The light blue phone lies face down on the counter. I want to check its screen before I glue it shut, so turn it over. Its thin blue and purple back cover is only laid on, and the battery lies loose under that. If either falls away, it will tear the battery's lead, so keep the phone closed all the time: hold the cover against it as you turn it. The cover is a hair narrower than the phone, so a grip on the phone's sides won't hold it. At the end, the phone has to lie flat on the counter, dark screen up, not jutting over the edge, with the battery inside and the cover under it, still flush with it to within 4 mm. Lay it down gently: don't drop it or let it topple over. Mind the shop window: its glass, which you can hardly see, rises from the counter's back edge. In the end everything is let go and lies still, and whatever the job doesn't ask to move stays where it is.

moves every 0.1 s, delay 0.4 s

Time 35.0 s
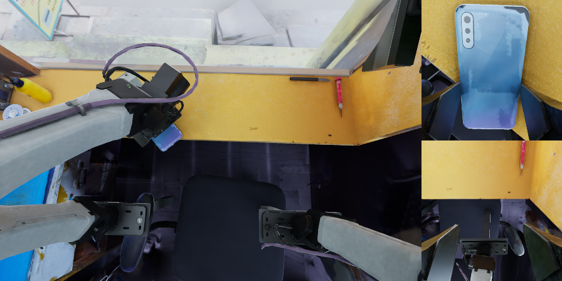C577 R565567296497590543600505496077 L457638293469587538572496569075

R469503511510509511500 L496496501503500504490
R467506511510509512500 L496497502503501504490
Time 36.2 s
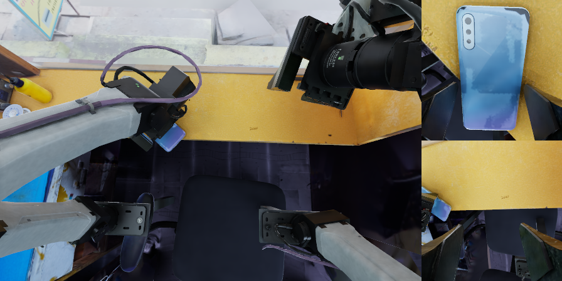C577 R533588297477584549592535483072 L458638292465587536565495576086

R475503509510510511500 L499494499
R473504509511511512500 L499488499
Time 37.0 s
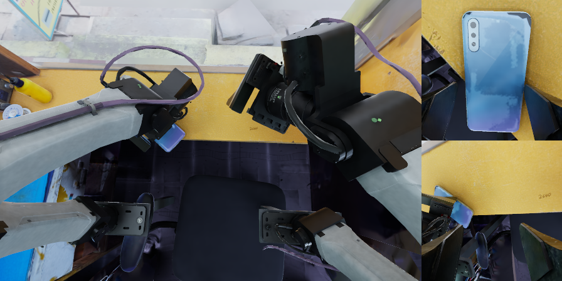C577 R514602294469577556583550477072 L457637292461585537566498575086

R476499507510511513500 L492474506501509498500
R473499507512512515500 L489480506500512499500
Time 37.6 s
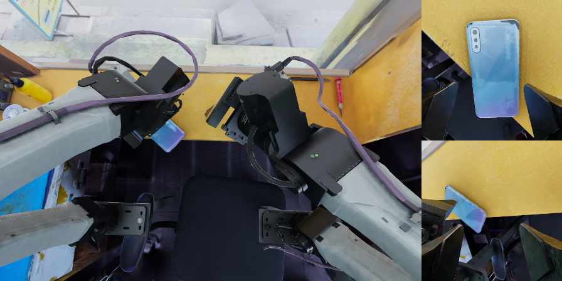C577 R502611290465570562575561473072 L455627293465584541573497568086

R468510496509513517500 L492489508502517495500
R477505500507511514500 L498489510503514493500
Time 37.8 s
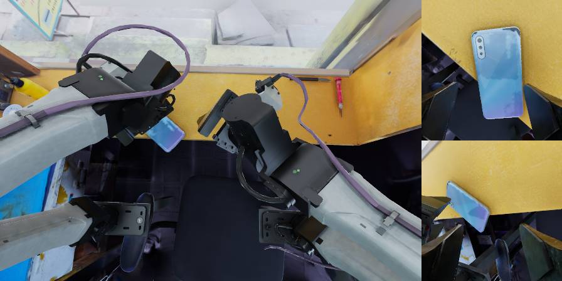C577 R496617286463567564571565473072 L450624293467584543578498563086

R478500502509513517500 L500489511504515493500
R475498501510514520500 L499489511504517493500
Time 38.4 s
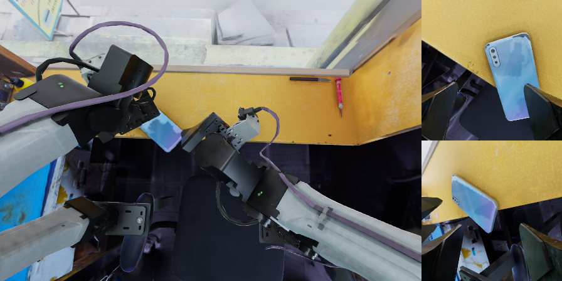C577 R486625282461558572559575471072 L444622292472584546587501549086

R476500493509514522500 L497486513505520494500
R477503491509516524500 L494483514506523493500
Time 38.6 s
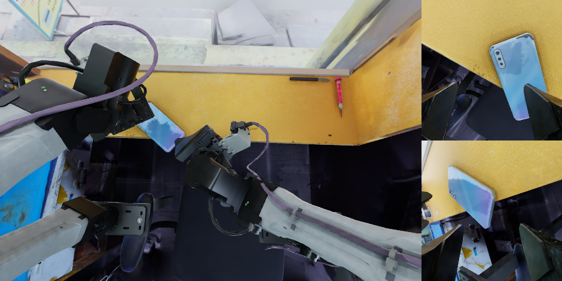C577 R482630277460556573556578472072 L441621293476585548590501544086

R476497494510518529500 L493481515507527493500
R475495498512520531500 L490480516507530493500
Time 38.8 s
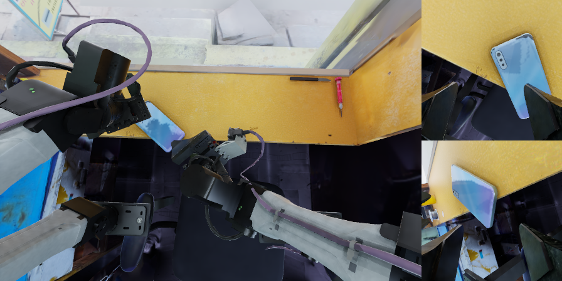C577 R478632276460550577549582472072 L440620293479585548593501538086

R472488502513520533500 L491478517508532494500
R477479511516523531500 L492477518509534494500
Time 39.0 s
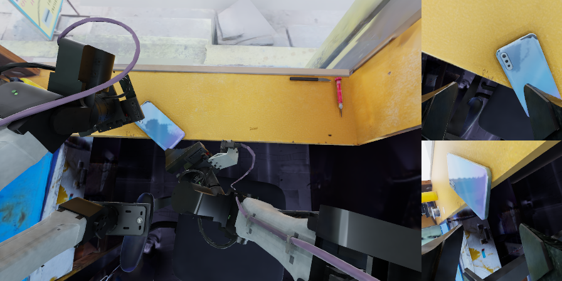C577 R474636272459547579544585472072 L437619293483585549595501531086

R486477515518523525500 L494475520510534494500
R495478514515520518500 L500473521512528494500
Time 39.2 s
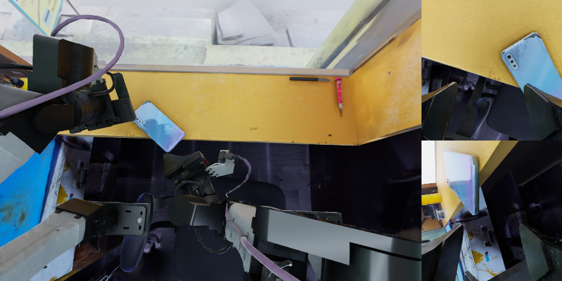C577 R471641269461541582537589473072 L433617294488586550597500523086

R502481512512516513500 L502472521512526495500
R504484510509513508500 L503475517510523495500
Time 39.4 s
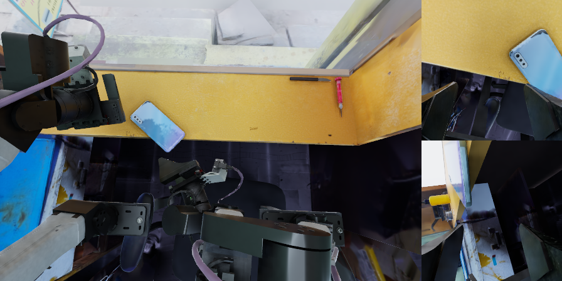C577 R466643268462532587525594477072 L429617294495587549599499512086

R503490508507510505500 L500477515509520495500
R502494506506508503500 L501480514508518495500
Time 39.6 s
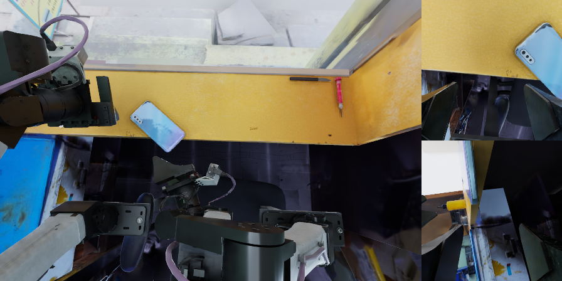C577 R463642269467521592513598482072 L425616294502587549600498501086

R503497505505507501500 L503482513508516495500
R503498503504506500500 L503482513508515495500
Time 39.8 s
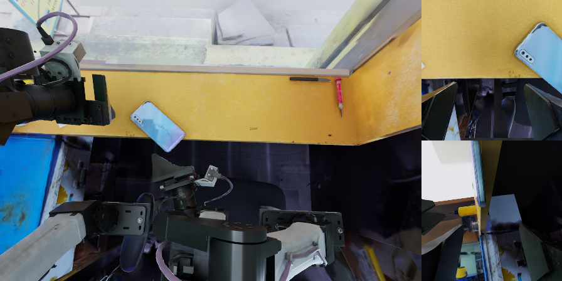C577 R462640271472515595506599486072 L424614296507586550600497491086

R503497502503504500500 L502481513508514495500
R503498502502503500500 L500481514508514495500
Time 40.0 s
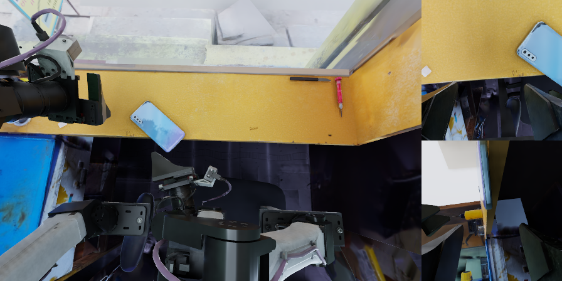C577 R462639272475511596503599489072 L423612297511586551599497484086

R503500501502503499500 L503482513508512495500
R503501501502503499500 L505484512508509495500
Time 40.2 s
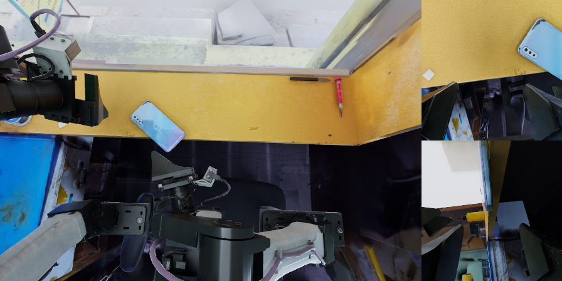C577 R462639272477509597502600491072 L422612297514586550598496479086

R502501501 L507485511507507495500
L507485512507505495500
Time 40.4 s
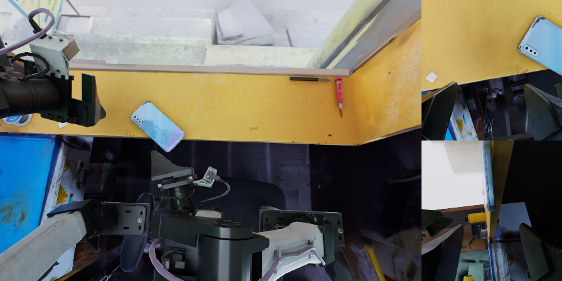C577 R462638272478508597501600491072 L421611297516585549597496474086

L506485512508505495500
L506485512508504495500
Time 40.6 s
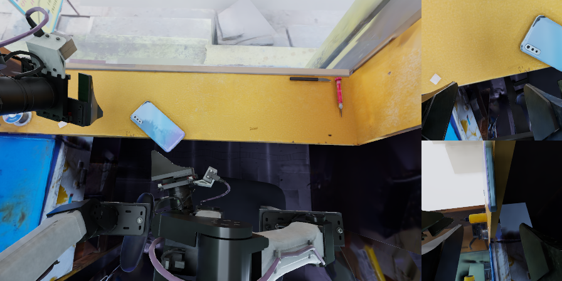C577 R462638272479508597501600492072 L420611298518585549596496471086

L505487511507504496500
L505490509506503497500
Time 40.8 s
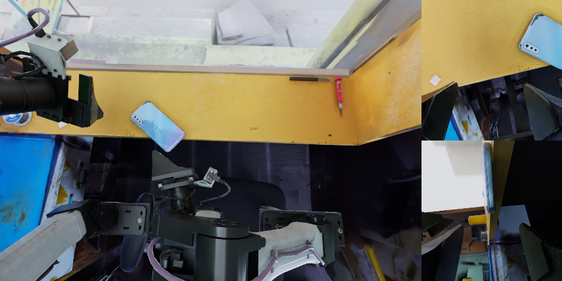C577 R463638273480507598502600493072 L420611297519586548595496469086

L504493507505502498500
L502496505503501499500
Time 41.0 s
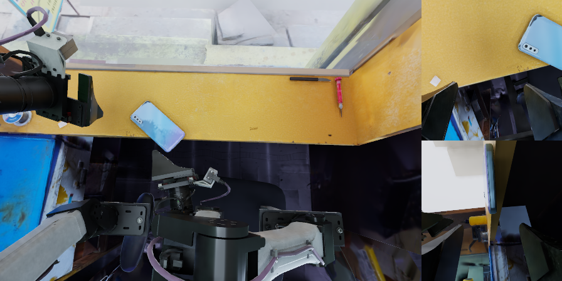C577 R463638273481507598501600493072 L421610298521585549595495468086

L500496504
L498497504
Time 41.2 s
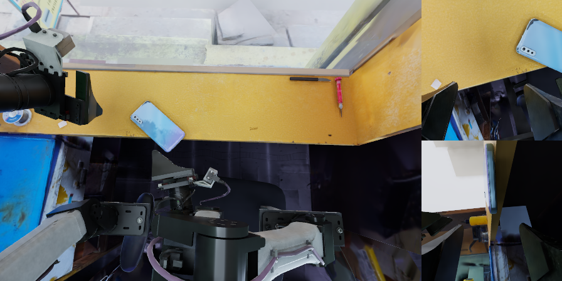C577 R463638273481507598501600494072 L421609299523583550594494467086

L498497503
L498498502
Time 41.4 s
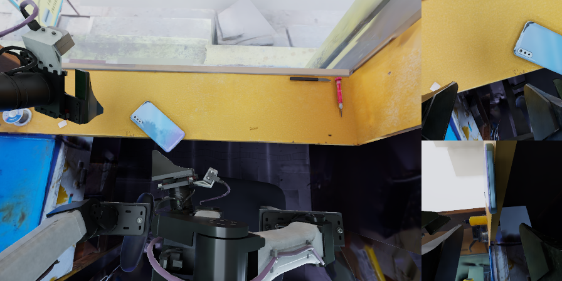C577 R463638273481507598501600494072 L422608299525582551594493465086

L499498502
hold
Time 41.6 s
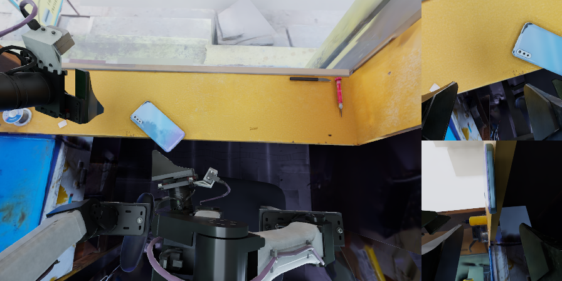C577 R463638273481507598501600494072 L422608300526582551593493465086

hold
hold
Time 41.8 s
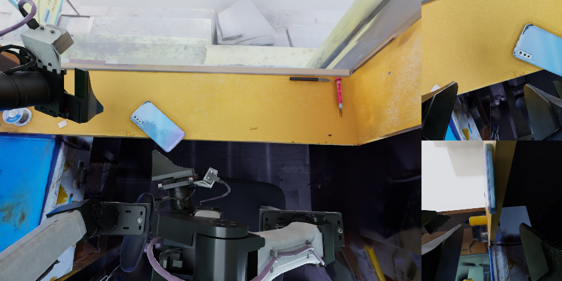C577 R463638273481507598501600494072 L422608300526582552593493465086

hold
hold
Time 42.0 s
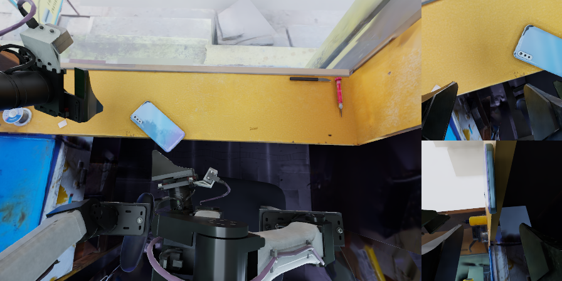C577 R463638273481507598501600494072 L422607301525581552593493465086

R499500502500504500471
R499500505501508500471
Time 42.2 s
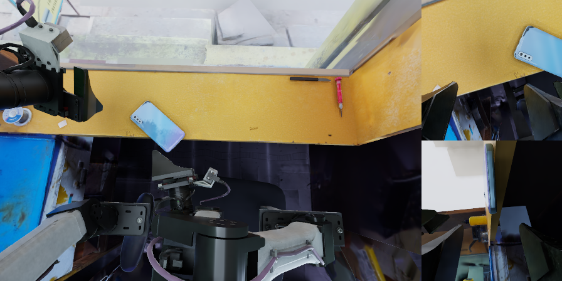C577 R463638273481507598501600494072 L422607301525581553593494465086

R499500510502514499483
R502500513503518499500
R506501516503516498500
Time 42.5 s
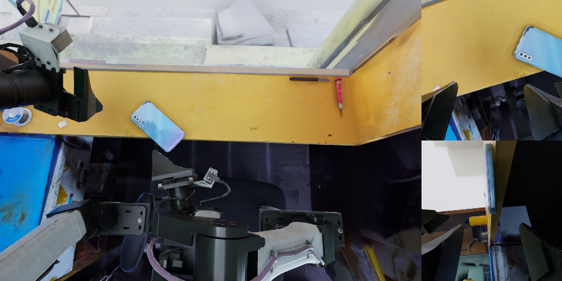C577 R463638273481507598501600494066 L422607301525581553593494465086

R510502517502512497500
R512503516502508496500
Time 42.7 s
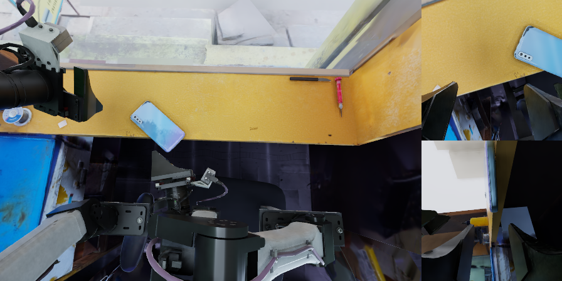C577 R461638273484506599500600494044 L422607301525581553593494465086

R511504517501507496500
R508502516501505497500
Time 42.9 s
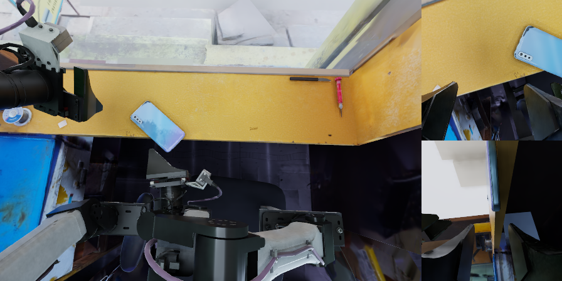C577 R459637274490505599498600495043 L422607301525581553593494465086

R505498515501504499500
R504497512
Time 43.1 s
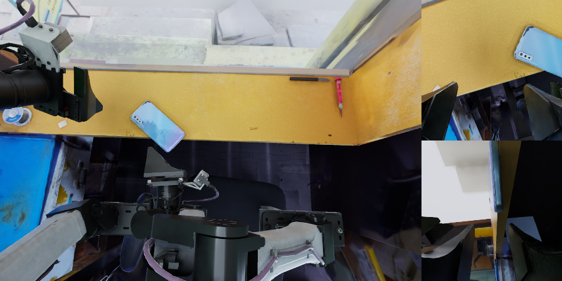C577 R459637276494504600498600496043 L422607301525581553593494465086

R504498510
R503498510
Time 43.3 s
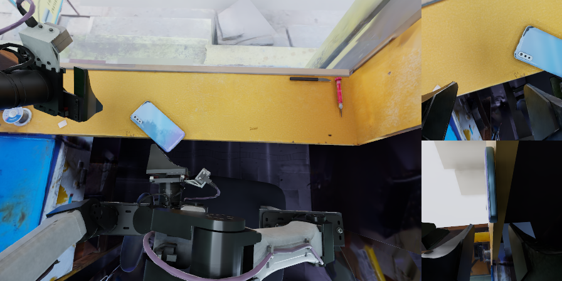C577 R460638278497504600500600496043 L422607301525581553593494465086

R502499508
R502500507
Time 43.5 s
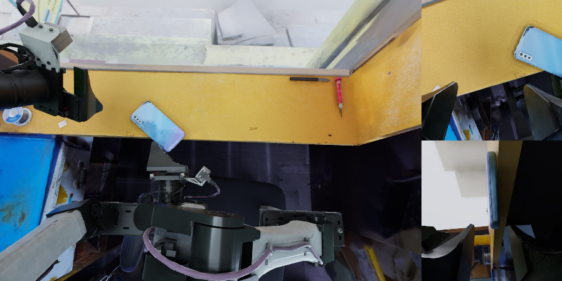C577 R461638279498503600500600497043 L422607301525581553593494465086

R501499505
R501499504
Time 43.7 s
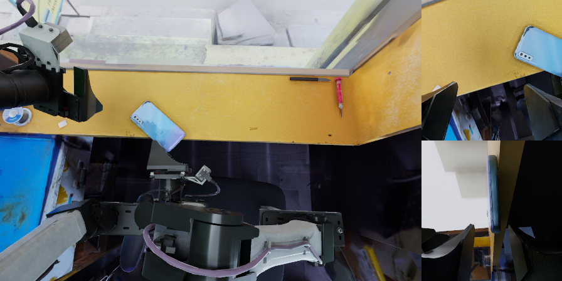C577 R461638280499503600500600497043 L422607301525581553593494465086

R501500504500500500460
R501500504500500500460
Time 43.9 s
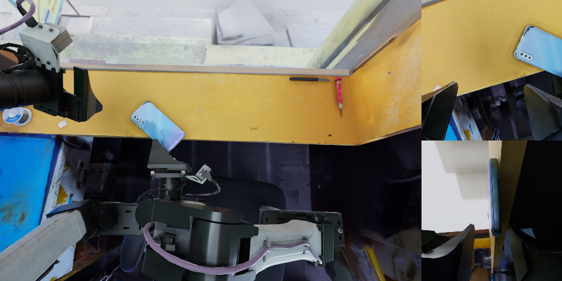C577 R461638281500503600500600497043 L422607301525581553593494465086

R501500503500500500475
R501500503500500499491
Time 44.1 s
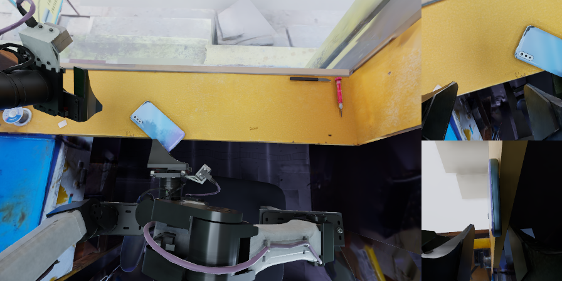C577 R461638281500503600500600497043 L422607301525581553594494465086

R500500502500500499491
R500500501500500500491
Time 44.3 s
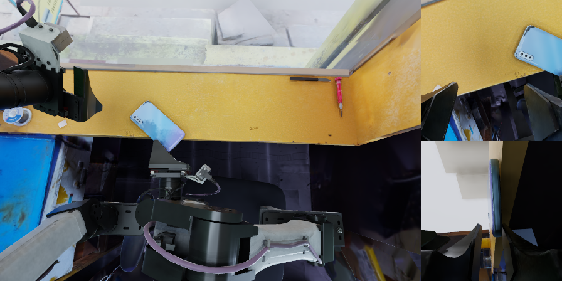C577 R461638281500503600500600497017 L422607301525581553594494465086

hold
hold
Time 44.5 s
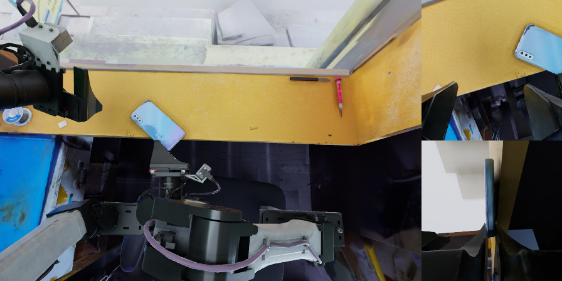C577 R461638282500502600500600498009 L422607301525581553594494465086

hold
hold
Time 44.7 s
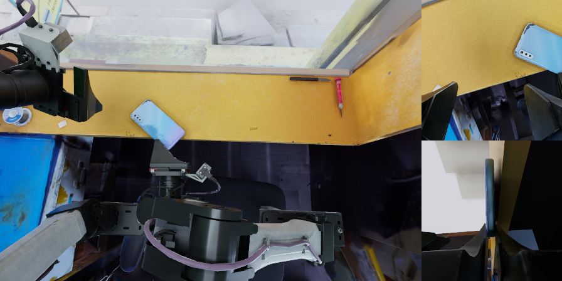C577 R461638282500503600500600497009 L422607301525581553594494465086

R500494499
R501488500
R506472499500499498491
R511455499500498495491
R519435499500498490491
R523422500500497487491
R526426499501496482491
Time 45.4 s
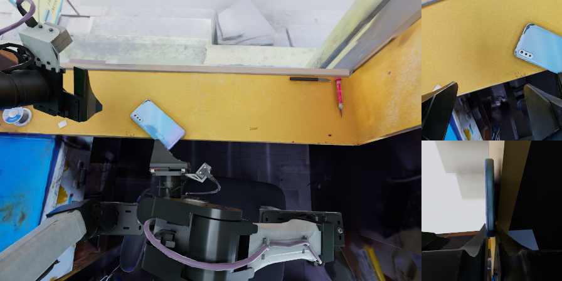C577 R462637282500503600501600497009 L422607301525581553594494465086

R529439498501496477491
R520467498501496464491
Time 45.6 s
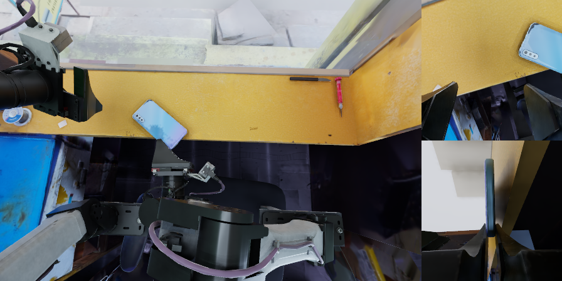C577 R464633282498503600507600497009 L422607301525581553594494465086

R511486498501497453491
R504498498501497440491
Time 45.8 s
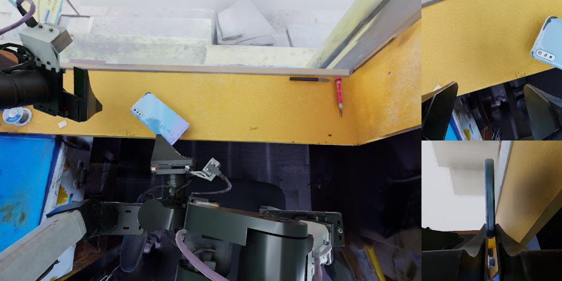C577 R468619282497503600511599497009 L422607301525581553594494465086

R502498498502497431491
R500490499502496427491
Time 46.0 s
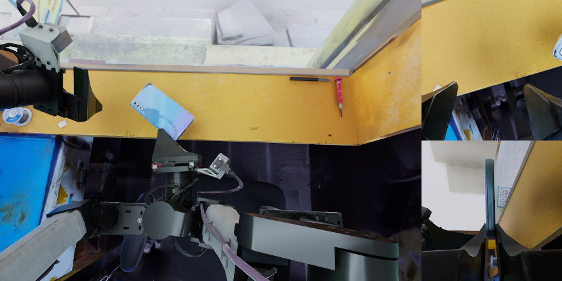C577 R472609282496502600520598499009 L422607301525581553594494465086

R499484499503496425491
R500483498503496423491
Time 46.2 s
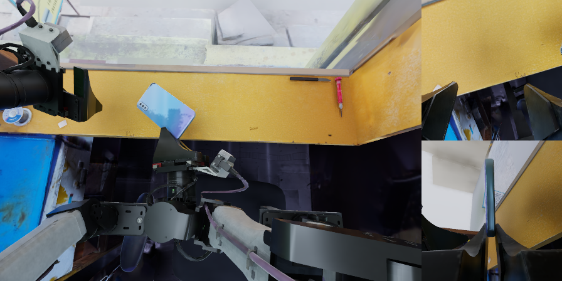C577 R474609282495503600543590499009 L422607301525581553594494465086

R501485497504496420491
R502487497504496419491
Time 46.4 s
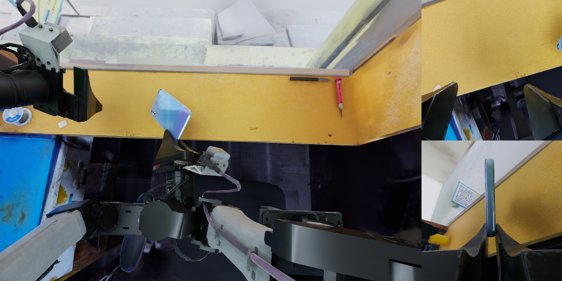C577 R474611282495505600573569500009 L422607301525581553594494465086

R502491496504497417491
R503493495504497417491
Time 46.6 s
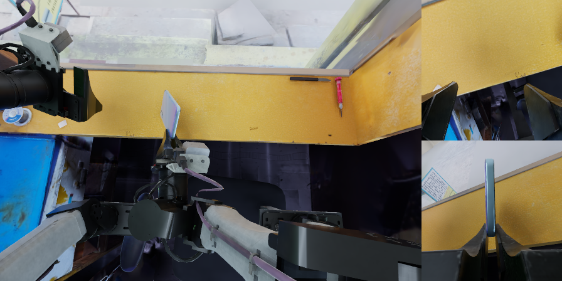C577 R473610283495505600593538502009 L422607301525581553594494465086

R503492495504497418491
R503489496504498426491
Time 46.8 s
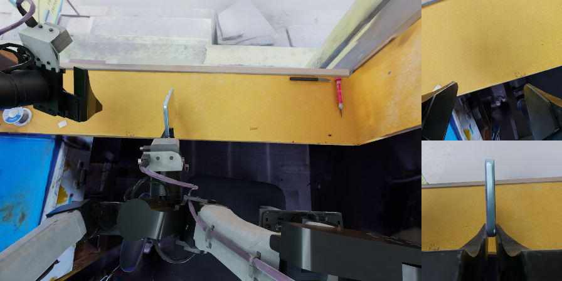C577 R473608283495506600600501505009 L422607301525581553594494465086

R501487496504499434491
R508498496503500450491
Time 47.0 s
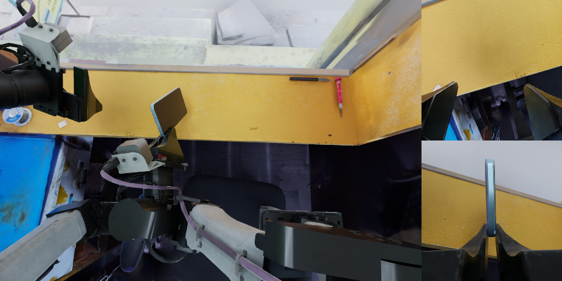C577 R472608283495506600592461507009 L422607301525581553594494465086

R516511495503502463491
R519515494503503476491
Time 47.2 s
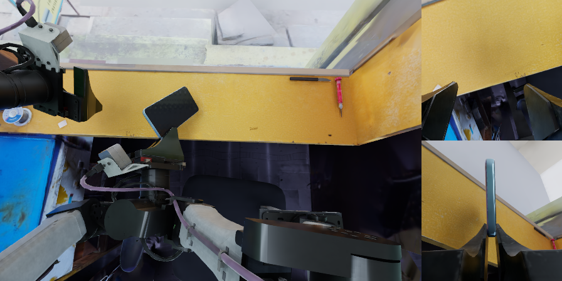C577 R472609283495507600568428508009 L422607301525581553594494465086

R523523494502504482491
R524525494502504487491
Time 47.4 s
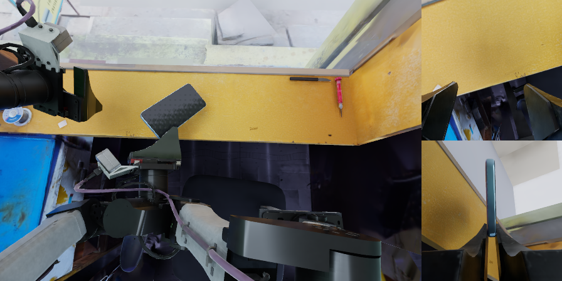C577 R472610283496507600541409508009 L422607301525581553594494465086

R523525495502504490491
R519517495503504494491
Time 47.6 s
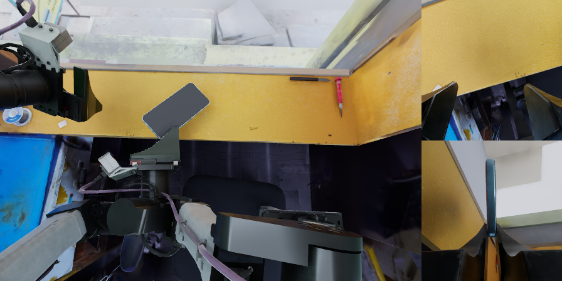C577 R473613283496507600522403508009 L422607301525581553594494465086

R515513495503504498491
R512508495503504501491
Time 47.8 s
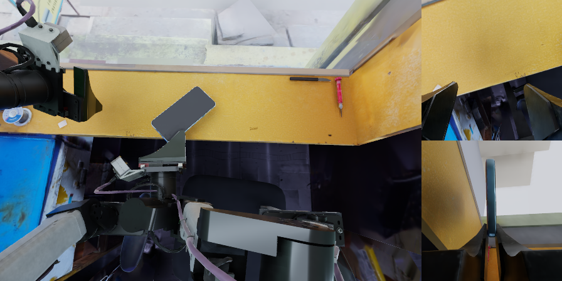C577 R476619283497507600511401508009 L422607301525581553594494465086

R513509495502504501491
R513508495502504500491
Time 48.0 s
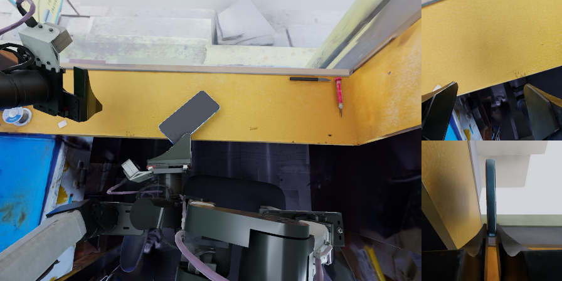C577 R479625282498508600503400508009 L422607301525581553594494465086

R512507495502504501491
R511505496502504501491
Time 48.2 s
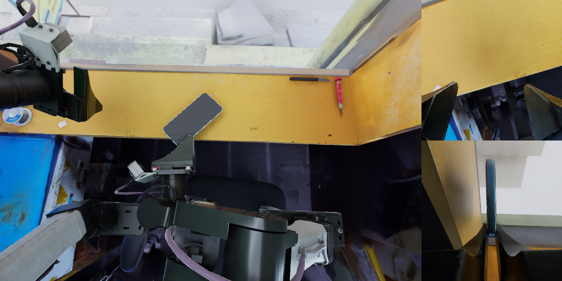C577 R480628282498507600500400507009 L422607301525581553594494465086

R510501496502504501491
R509500496502504502491
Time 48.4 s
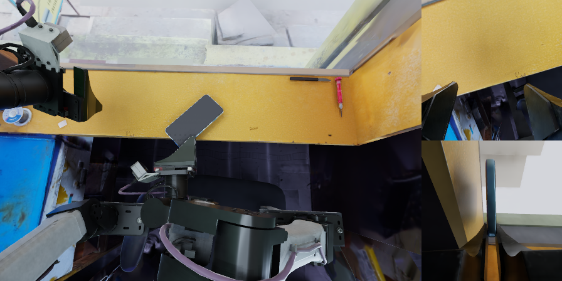C577 R481630282499507600499400507009 L422607301525581553594494465086

R508501496502504502491
R507503496501503502491
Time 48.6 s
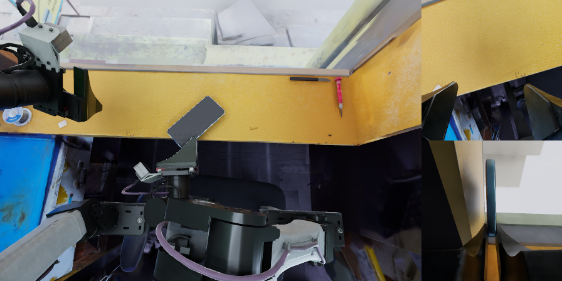C577 R482632282499507600498400507009 L422607301525581553594494465086

R506503496501503501491
R505500497501503502491
